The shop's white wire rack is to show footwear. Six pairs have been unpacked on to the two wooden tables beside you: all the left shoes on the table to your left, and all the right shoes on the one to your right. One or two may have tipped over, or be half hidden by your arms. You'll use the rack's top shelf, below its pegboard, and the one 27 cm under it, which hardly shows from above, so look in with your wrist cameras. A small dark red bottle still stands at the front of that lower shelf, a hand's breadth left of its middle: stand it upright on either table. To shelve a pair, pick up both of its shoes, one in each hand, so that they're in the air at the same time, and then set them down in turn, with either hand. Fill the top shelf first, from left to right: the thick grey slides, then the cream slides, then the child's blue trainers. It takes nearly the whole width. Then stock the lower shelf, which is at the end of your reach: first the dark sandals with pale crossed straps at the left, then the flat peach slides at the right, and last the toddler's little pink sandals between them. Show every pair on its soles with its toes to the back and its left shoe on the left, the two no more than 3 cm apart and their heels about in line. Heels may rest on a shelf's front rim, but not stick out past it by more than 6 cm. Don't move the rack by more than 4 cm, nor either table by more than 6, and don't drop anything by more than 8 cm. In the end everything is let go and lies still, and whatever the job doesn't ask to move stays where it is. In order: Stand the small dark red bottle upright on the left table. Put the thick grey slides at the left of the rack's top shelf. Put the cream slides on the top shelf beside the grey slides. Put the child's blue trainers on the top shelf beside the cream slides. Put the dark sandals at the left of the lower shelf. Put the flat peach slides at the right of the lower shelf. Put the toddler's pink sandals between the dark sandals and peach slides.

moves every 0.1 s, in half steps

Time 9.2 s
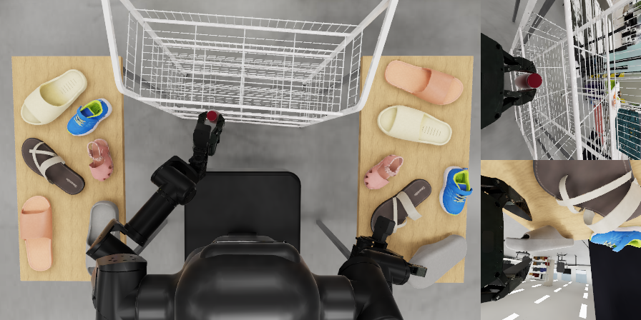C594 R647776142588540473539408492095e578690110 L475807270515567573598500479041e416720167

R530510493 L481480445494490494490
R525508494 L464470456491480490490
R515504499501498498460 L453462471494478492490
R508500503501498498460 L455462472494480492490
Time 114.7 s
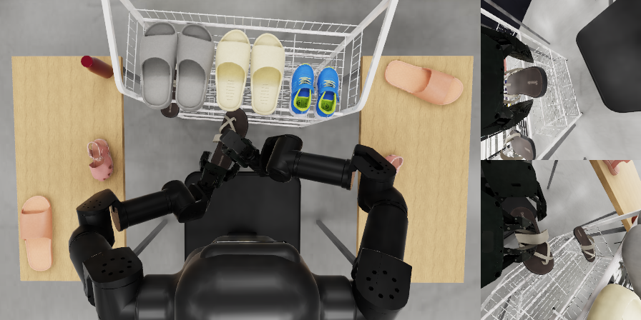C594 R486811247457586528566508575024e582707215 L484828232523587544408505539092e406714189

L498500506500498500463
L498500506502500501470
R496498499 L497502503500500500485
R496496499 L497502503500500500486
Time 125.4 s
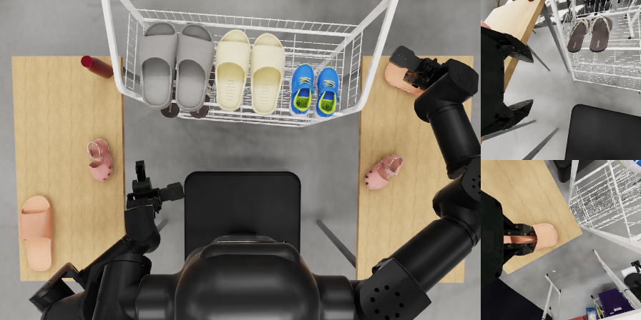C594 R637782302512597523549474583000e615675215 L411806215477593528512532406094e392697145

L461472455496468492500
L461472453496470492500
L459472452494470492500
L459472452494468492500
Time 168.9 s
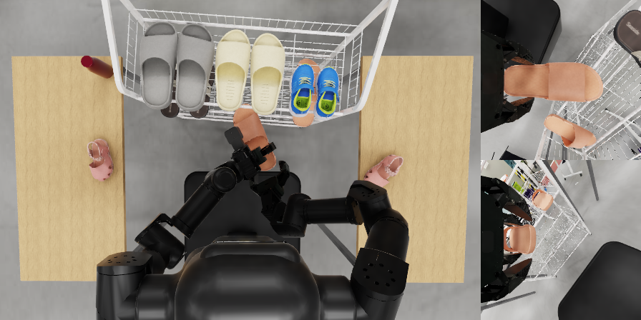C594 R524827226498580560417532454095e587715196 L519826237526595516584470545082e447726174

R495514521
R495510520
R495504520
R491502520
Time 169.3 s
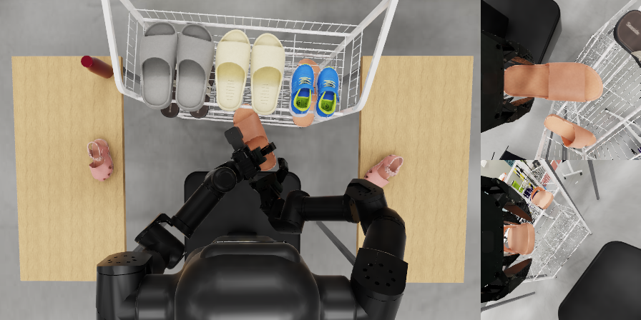C594 R523829229498580560417531454095e585716197 L519826237526595516584470545082e447726174

R490500522
R494500517
R494500517
R494500517
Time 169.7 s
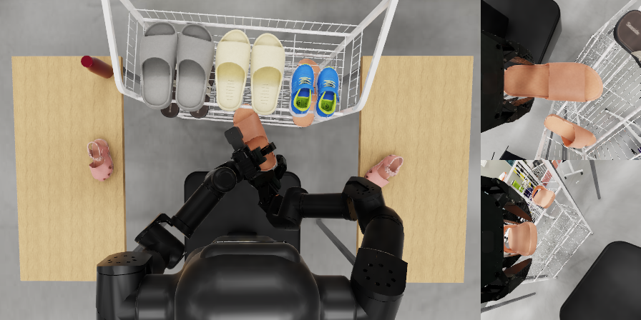C594 R522829231498580560417532455095e584716198 L519826237526595516584470545082e447726174

R494500519
R495500515
R496498511500500500471
R498498506500500500471
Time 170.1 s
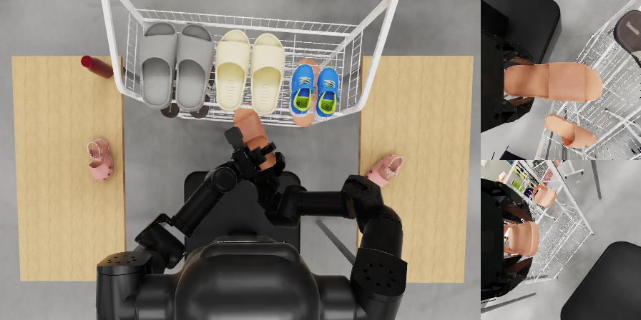C594 R521830233498580560417532454091e583716199 L519826237526595516584470545082e447726174

R498498506500500500476
R499498504500500500488
R501500503500502500491 L505498498
R501500503500502500492 L505498498
R502500505500502500492 L505498498
R502500505 L504498499
R501498504 L504498499
R501498504 L504498499
R501500504
R501500504
R501498504
R501498504
R501498504
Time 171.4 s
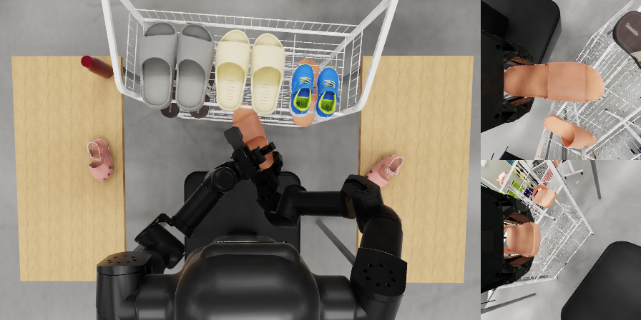C594 R521829233498580560417532455075e582716199 L518826237526595516584470546082e447726174

R501498504 L503500499498498499514
R501498504 L503500499498498499514
R499498504 L500500500500500500511
R497500503 L493504502
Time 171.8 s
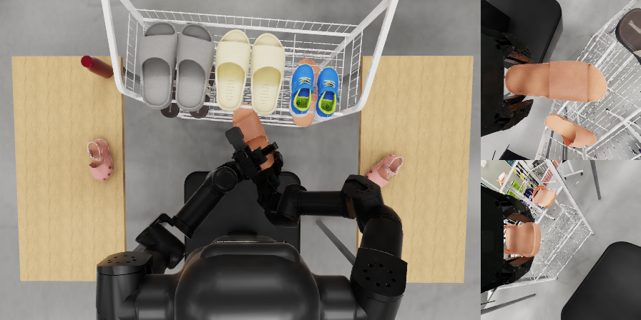C594 R521829233498580560417532455075e583716199 L520826236527595515583469546094e447726174

R497500503 L490504503
L491504501
L491504501
L491504501
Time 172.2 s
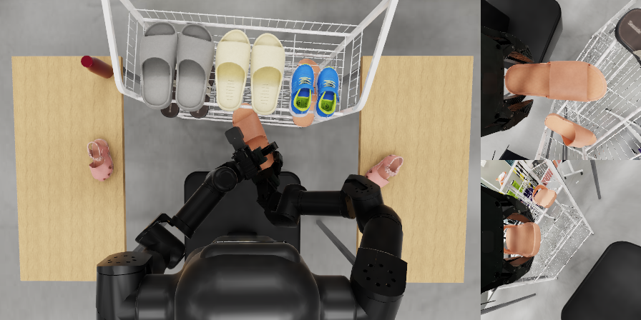C594 R521829234498580560416531455075e583716199 L520826237527595515583469546095e447726174

L494504500
L489480496
L486456493
L488448492499504496500
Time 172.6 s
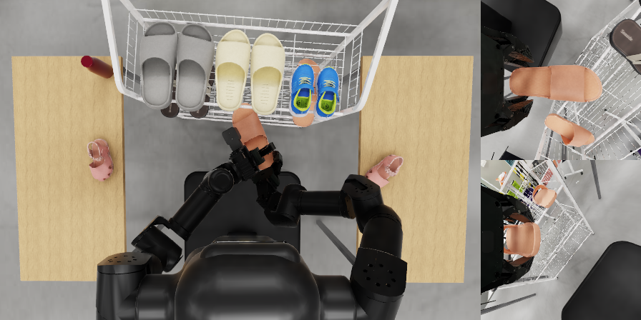C594 R521829234498580560416531455075e582716199 L517821235526595514584470546095e443726172

L490450492500506494500e442498501
L467484491497514490500e426494525
L455514489494524485500
L438526489491520489500
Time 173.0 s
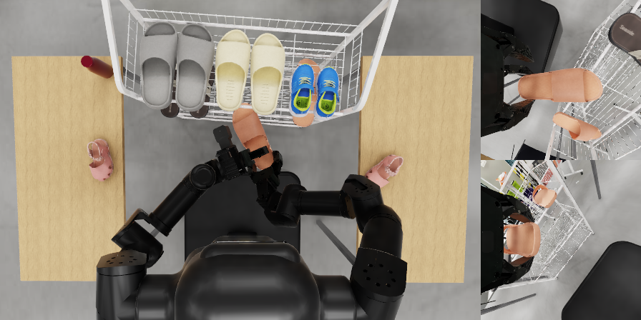C594 R521829234498580560416531455075e582716199 L510819233536593507586464537095e430725176

L435526486491516490500
L436520484490514492500
L431518485489512494500
L434510488490510492500
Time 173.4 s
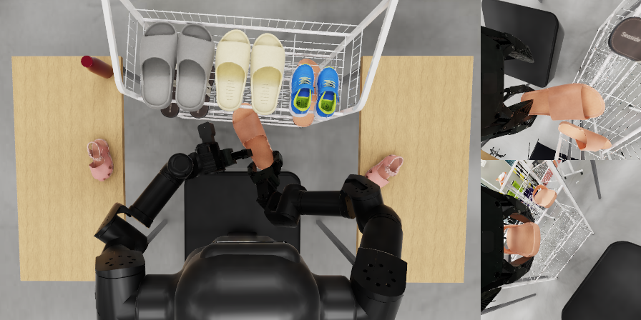C594 R521829234498580560416531455075e582716199 L497823230542591497587461531095e421722181

L432508489489508494500
R504498520501508504490 L430504493489506494500
R509496543501516511490 L431502498489504494500
R517496556500520513490 L429498499489502496500
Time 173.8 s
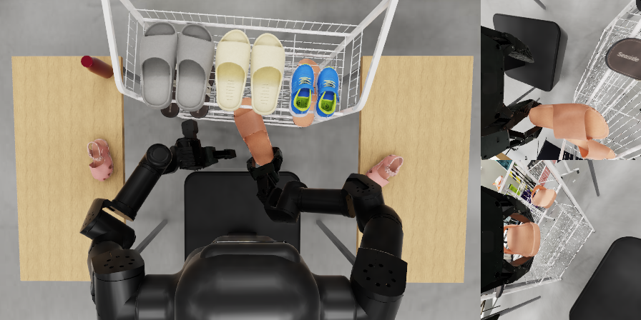C594 R521829239498580560412526461075e583716199 L483823228546588488586459531095e414718186

R525498562501522511490 L431496498491502497500
R525498563499524510490 L431494498491500497500
R523500563498524512490 L433490498491500497500
R524500565498524512490 L432488500491498497500
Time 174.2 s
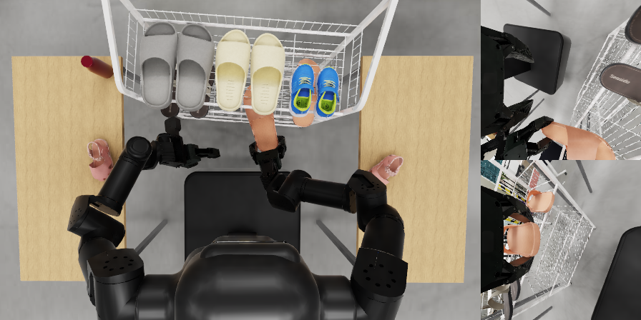C594 R524829252500581559404517477074e583715201 L469821228549585481585459533095e408714190

R527500562498524512490 L432488500491496497500
R527500564498524512490 L431486498492496497500
R527502562497526514490 L434484496492496497500
R523506556497528516490 L435482499492494499500
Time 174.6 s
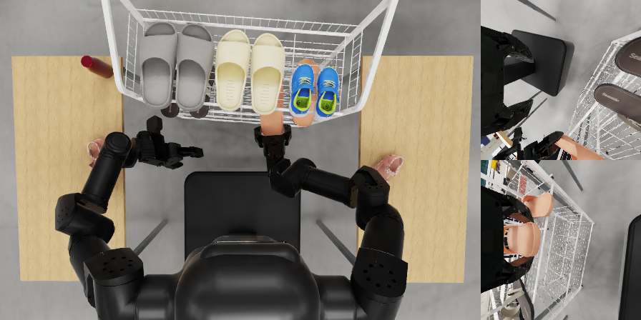C594 R529829264503583556400507495074e582714202 L455818227551583478583459538095e403710193

R519512549496528518490 L436480501492494499500
R519532538497516509490 L436478501492494499500
R523546533 L437476504494494500500
R521546524 L439470511496496501500
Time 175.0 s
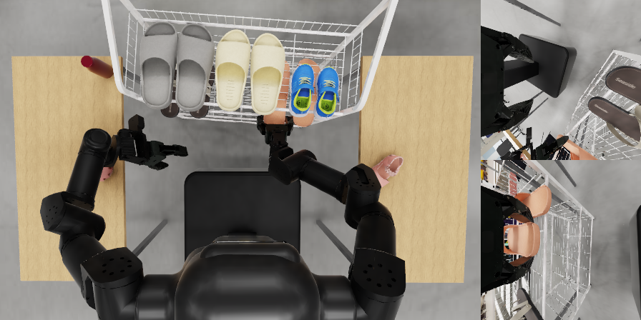C594 R531835273502584555400500504074e576716203 L442813228552582475582461543095e398706196

R524540521 L444466517495498502500
R520532515 L447464524499502504500
R517528512 L449464525501504504500
R511516506500500500521 L452462528500504506500
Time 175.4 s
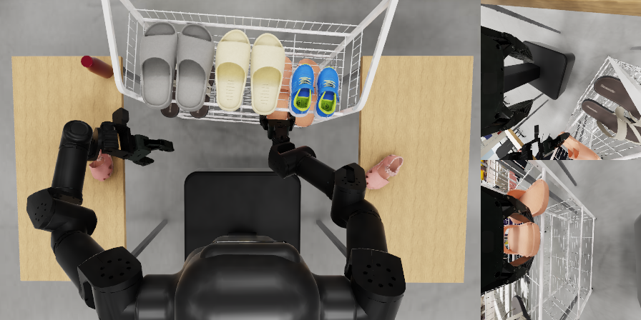C594 R534841277502583555400500504076e568717204 L431805232549583474583464542095e395701200

R507508498500500500521 L454462529498504506500
R506504496498500499517 L459464528500504506500e487468532
R504504495498500499508 L464472526502504507500e485468525
R501502496 L469480517500506506500
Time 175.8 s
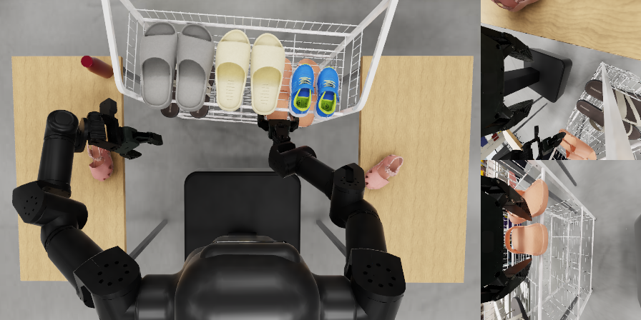C594 R534841277502584555400500504095e567717204 L423799238545585472586467539095e393696205

R501502496 L488488511
R501502496 L489490509501504503500
R503502497 L491490508501506504500
R503502497 L488488511501504504500
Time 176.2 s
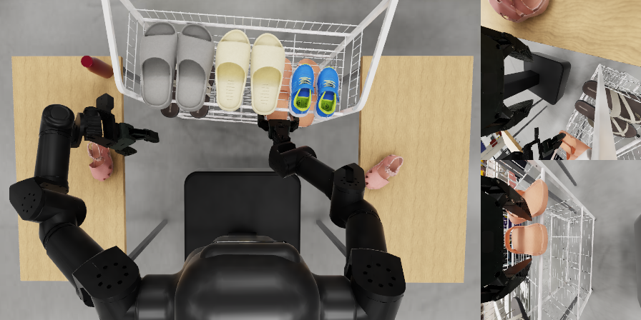C594 R535841277503584555400500504095e567717204 L420796241542586472588470537095e393694208

L491492508e493478514
L490494505499502502500e491478514
L486494504500506506500
L492492506
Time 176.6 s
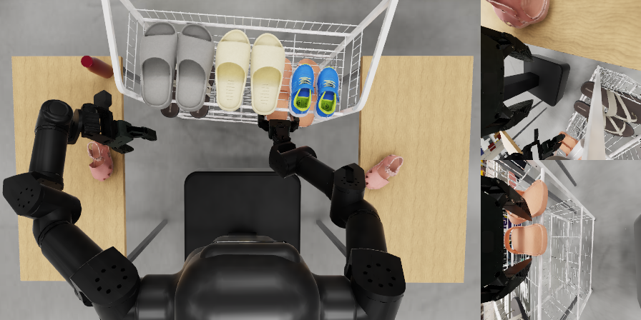C594 R535841277502584555400500504095e567717204 L418795242539587471589471535095e392691210

L492492506501504503500
L494496504
hold
hold
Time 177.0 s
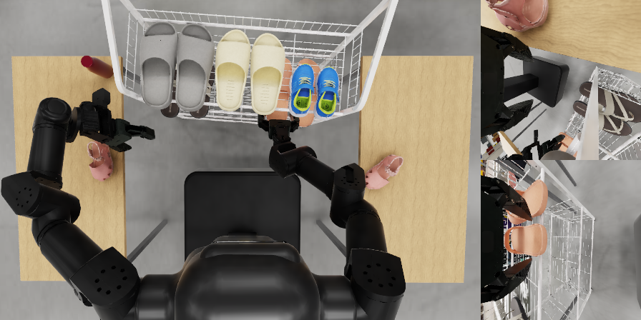C594 R535841277502584555400500504095e567717204 L417794243538588471590472534095e392690210

L503500497
L503500497
L503502497
hold
hold
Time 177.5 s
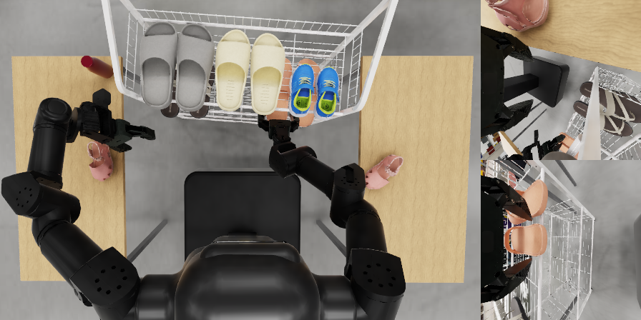C594 R535841277502584555400500504095e569717204 L417794243538588471590472534095e392690210

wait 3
R498482487 L486492516502502505500
R498462476 L473484531506506513500
R493452470501496503500 L463476540509510518500
R485448470501492503500 L459474541508512520500
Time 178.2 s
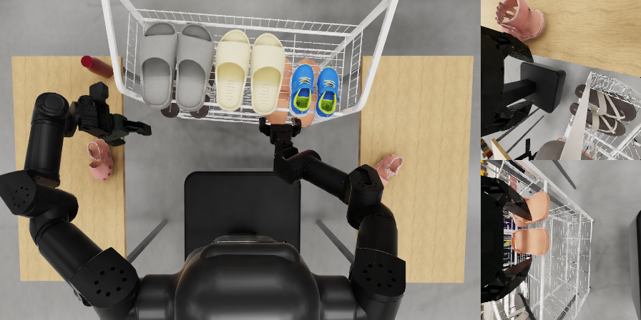C594 R536835271503584554400501503095e580715203 L412791248527592472594480527095e391688212

R493462477501478503500 L454474537506514519500
R496476486501466503500 L449474531504514520500e496468524
R515484486502464501500 L447476524501512522500e499468523
R515482482501462503500 L437478517500512523500
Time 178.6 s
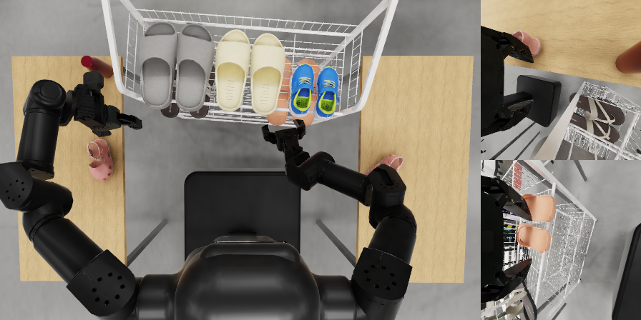C594 R536830267488583554402499479095e592709203 L402786254510596472598494517095e391683216

R522482478498462499500 L437480506497510520500
R522478478498462499500 L437480499494508517500
R522474478499462502500 L441482488490506516500
R527476476497464501500 L445484481488506515500
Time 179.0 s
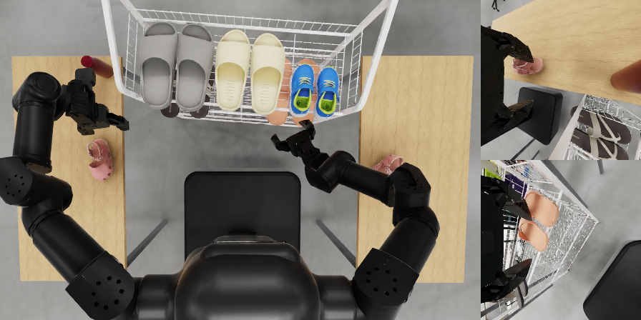C594 R541826261475584548411498455095e602702204 L391783253498595468599506511095e393680219

R528474474497464501500 L447486469487506513500e506480519
R526470473497462501500 L455488464484504509500e506480519
R531470471496462501500 L450490453482504511500
R531466472496464501500 L460492450482502509500
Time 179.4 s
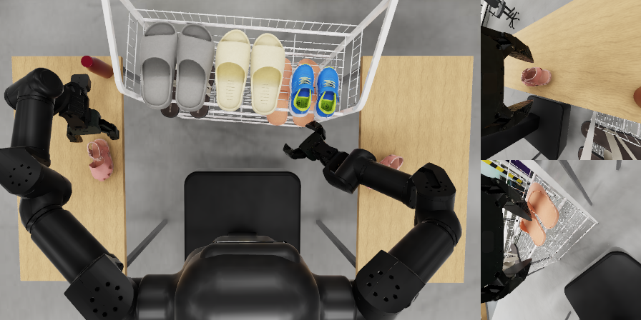C594 R548820253460585534429495430095e611692204 L381781244489589456599515506095e395677223

R531464472496464501500 L474496470489500507500
R529464472495464502500 L490498492
R532464473493464502500
R535464472494464500500 Le495484502
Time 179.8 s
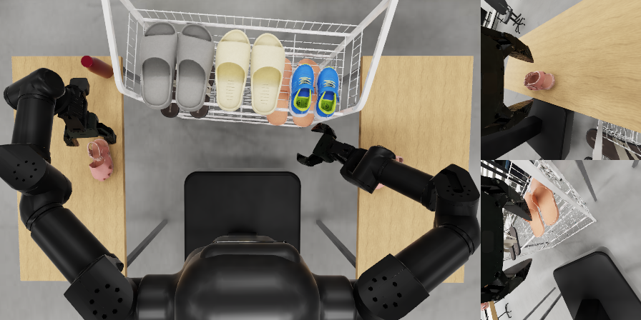C594 R554813245452586517451490413095e618684203 L379781242487588454598517505095e396677225

R534460476496464501500e526468486 Le494482504
R532460475494464500500e522470484 L492496499
R532462479494466500500
R534460482495466502500
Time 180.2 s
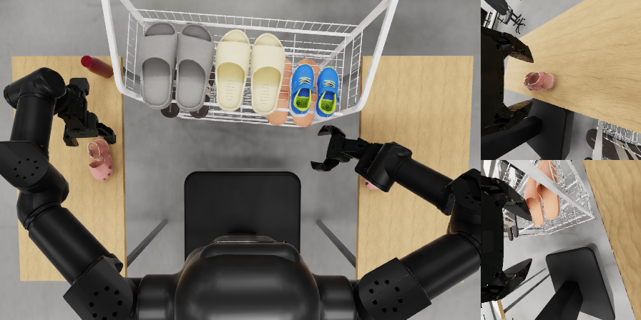C594 R560807239450587500473485405095e622678201 L378780242486588454598518505095e396675225

R545464479495468502500
R555470483496472501500 Le498482506
R559470488497474501500 Le497480508
R561470494497474501500 L494498500
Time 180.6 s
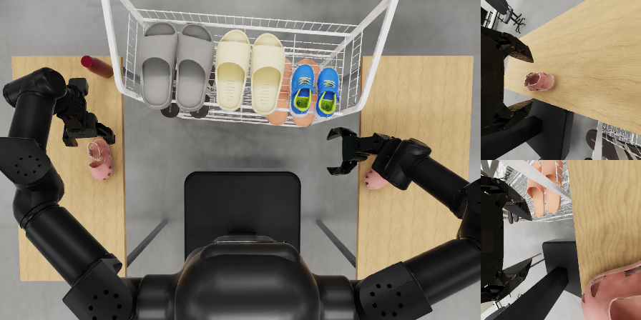C594 R572799233450585483499480402095e625673199 L378780242487588454598518505095e395673226

R565470501498474499500
R563470507498474499500
R563468509498474499500
R564468509499474497500
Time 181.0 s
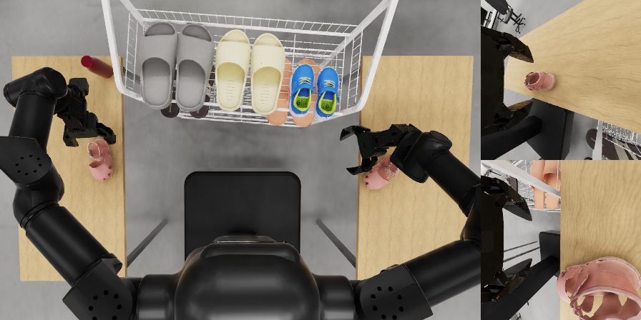C594 R583793232454584472516477404095e625671200 L378780242487588454598518505095e396673226

R562468511501476498500 Le500484506
R561466513501476498500 Le499482508
R564466511499476497500 L494498500
R561466514499474497500
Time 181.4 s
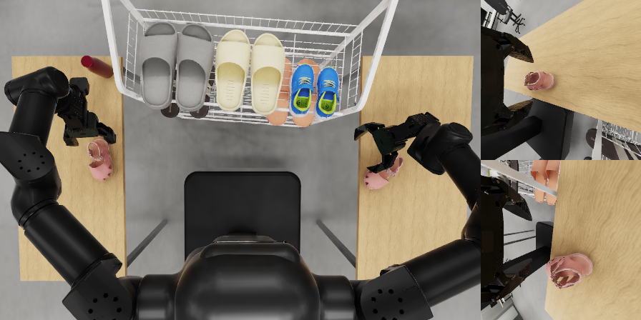C594 R597785232462584460536474410095e625669201 L379780242487588454598518505095e396671227

R559470512501474496500
R560472510501474496500
R564476505499474496500
R564480503500476494500 Le500484506
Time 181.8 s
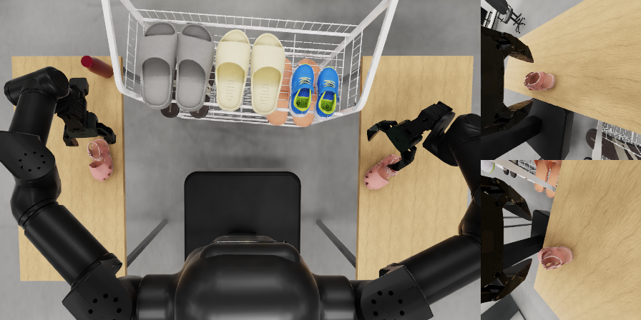C594 R608780231471584454551472419095e624669204 L378780242487588454598518505095e396671227

R539490505501488496500 Le502482507
R533496503501488496500 L494498498
R537500496499484496500
R542500495499486496500
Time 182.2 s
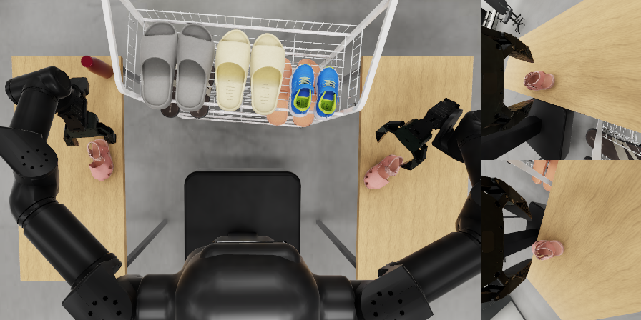C594 R618779231480585451560471425095e622670206 L379780242487588454598518505095e396670228

R524500498501492496500
R518502498501494496500
R518502498501494498500e492496516
R520504498501494498500e488496521 Le504486508
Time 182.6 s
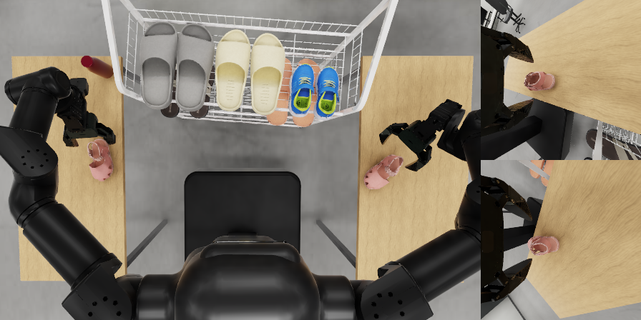C594 R622779229484585450562470428095e621670208 L379780242487588454598517506095e396669228

R522502499499494496500 Le505484510
R520500498499494496500 L494498500
R515500501
R512502502500496500500
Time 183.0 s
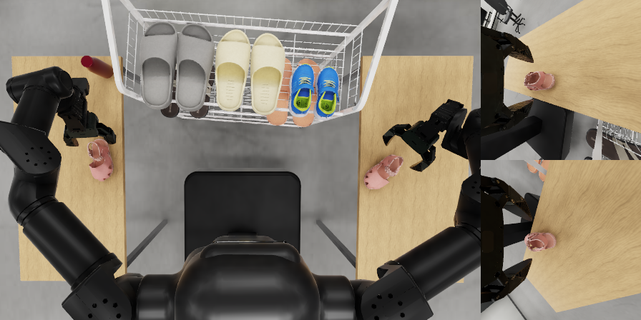C594 R626780229487585449564468430095e620670210 L379780242487588454598518505095e397668229

R513504500501496498500
R506502502
Re497494509
Re494494511
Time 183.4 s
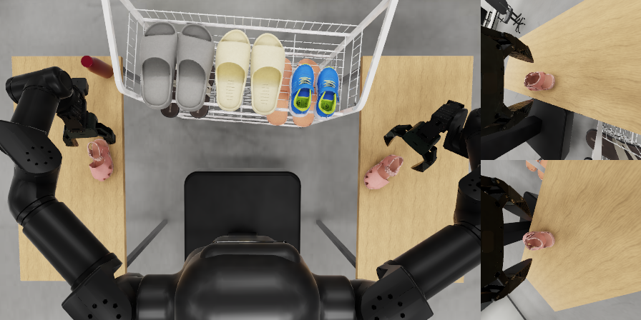C594 R627780228488586449564468431095e620670211 L378780242487588454598518505095e397667230

hold
hold
R497500503
R499500502
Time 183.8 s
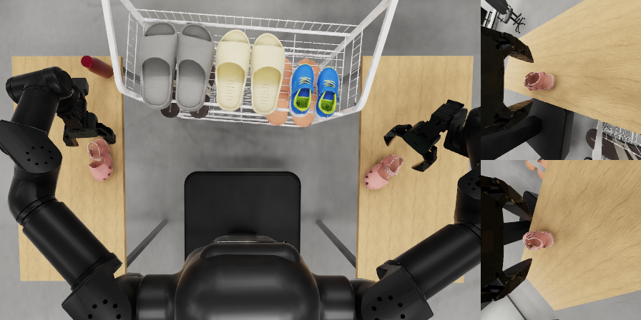C594 R627780228489586449565468431095e619670211 L378780242487588454598518505095e397667230

hold
hold
hold
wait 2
R495520490 L500520494501498498500
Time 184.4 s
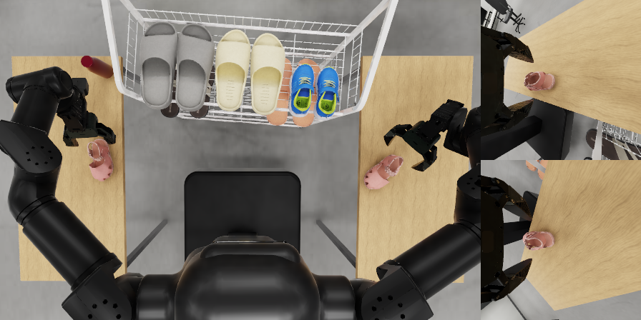C594 R627781229489586450565468431095e619670211 L379781242487588454598517506095e398668230

R491540478 L499542485501496498500
R492550468 L492550474
R493550466497502501500 L490548473
R497540472 L491538478
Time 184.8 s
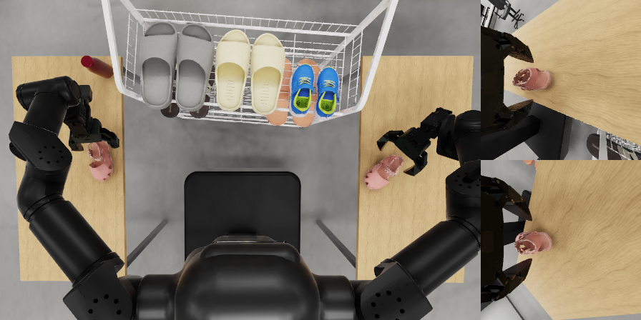C594 R625790224488586450565469430095e617675212 L378790238489588454598516507095e399673229

R500530477e487510513 L491530482
R499516489498500499460e491500514 L492516491499498502460
R507502492497496497460 L495504496499498502460
R506500496501500498460e505494498 L496500499499500502460
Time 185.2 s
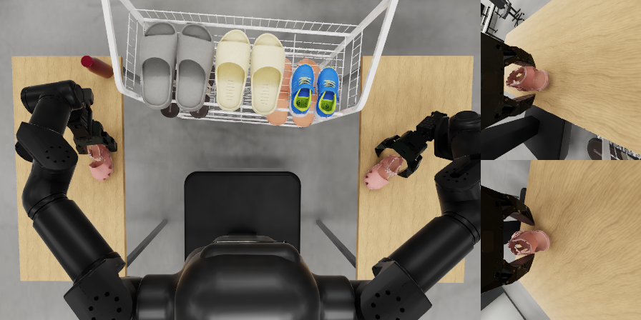C594 R625793222488585449565468431067e615676213 L377793236488588454598517507064e400676229

R501500498500500500464 L497498497499500502470
R503498497500500500480 L499500497500500500483
R501500496500500500485 L499500497500500500485
R501500498500500500485 L499500497500500500485
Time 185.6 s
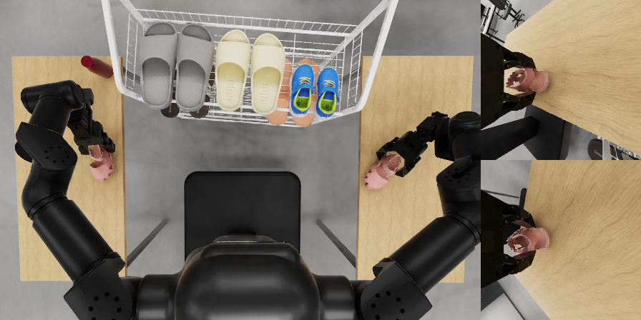C594 R625793221488585449565468431055e616675213 L377793236488588454598517507055e399675228

R501500498500500500486 L498500499500500500485
R500484500 L498484499
R500470500 L498468499
R499458502 L501458503
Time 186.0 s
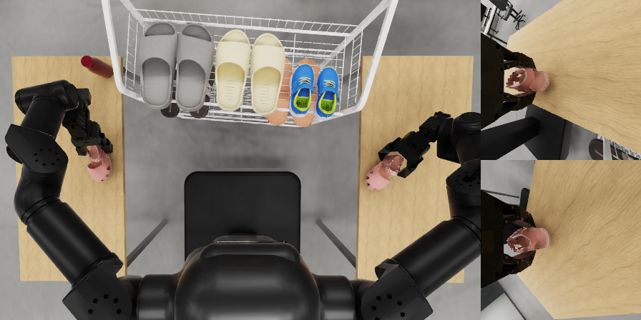C594 R625789221488585449564468431055e619671212 L377789236488588453598518507055e396672227

R496454501 L506454502
R495452502e521448488 L504452501
R494450504e518452489 L502452501
R499470502 L503472503
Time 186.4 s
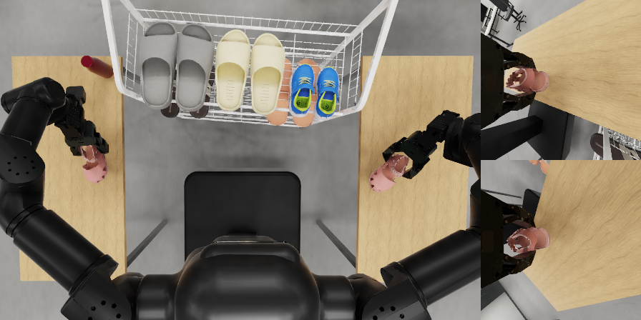C594 R625780221488585449565468431055e623663209 L377781236488588454598517507055e391665225

R499492502 L502492501
R497500501
hold
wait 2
L497500501502512494490
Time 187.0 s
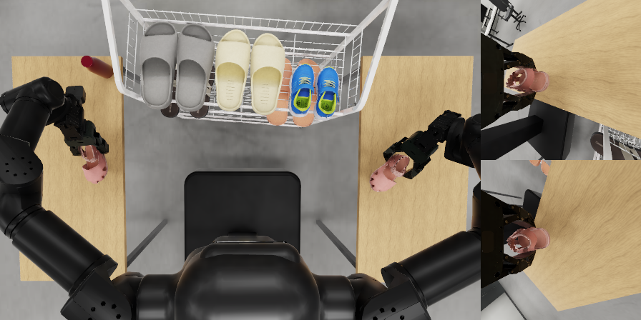C594 R625779221488585449565468431055e623662208 L377780236488588454598517505055e390664224

L497500501503524491490
L505500504505530487490
L507500504505534485490
L506500506505536485490
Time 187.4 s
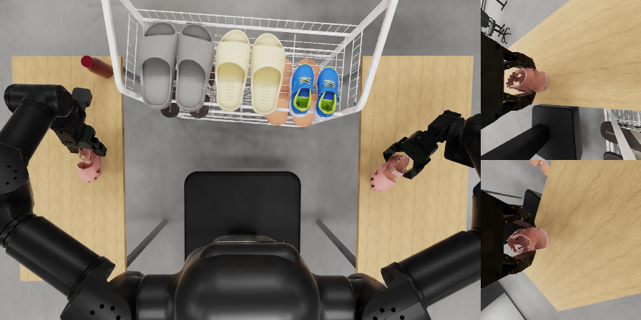C594 R625779221488585449565468431055e623662209 L375780236485590460598509483055e387661221

Re493490514 L508502507503536484490
Re492488516 L509500505503536486490
R507496498 L506500502503536486490
L508500503501536485490
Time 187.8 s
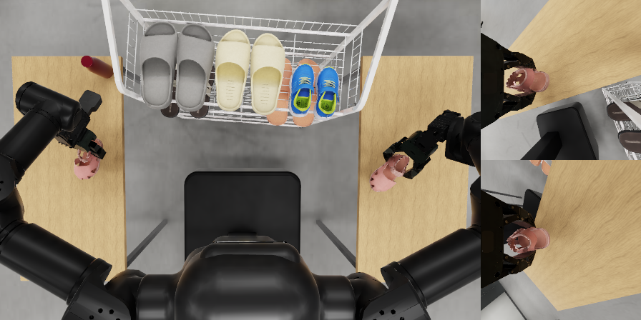C594 R625779221488585449565468431055e622661210 L376780238484593466591500458055e383658217

L508500503501536485490
L509498503503536486490
Re490490518 L510498501502536488490
Re489490520 L516498503502536488490
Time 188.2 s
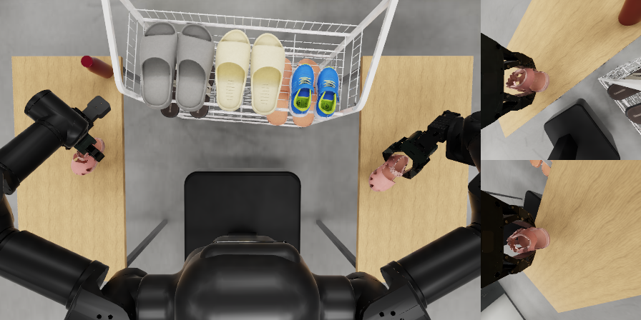C594 R624779222487586450564469430055e622660211 L376780239484594471578494437055e381654214

R505498498 L518498504502536488490
L521498505501536490490
L526496509501538492490
L530496512500538494490
